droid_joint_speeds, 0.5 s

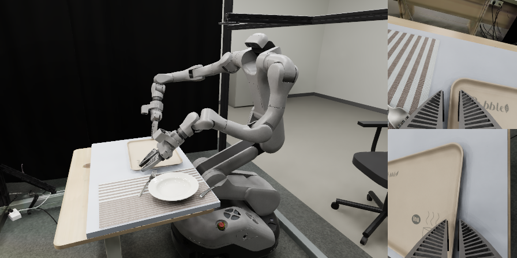R joints -32 -68 -41 -78 91 -71 14, 514 -302 23, 23 52 -82, 8 -85 -52, 17. L joints 64 1 13 -109 -40 57 36, 643 74 28, 76 -13 -64, 3 -97 23, 26. Camera 777 1157 611, -32 -88 -34, -94 34 0

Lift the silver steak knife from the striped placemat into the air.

[-0.66, -0.67, 0.51, -0.72, 0.56, 0.41, -0.33, 0.85, -0.04, 0.43, -0.18, -0.62, -0.48, 0.77, -0.12, 0.77]
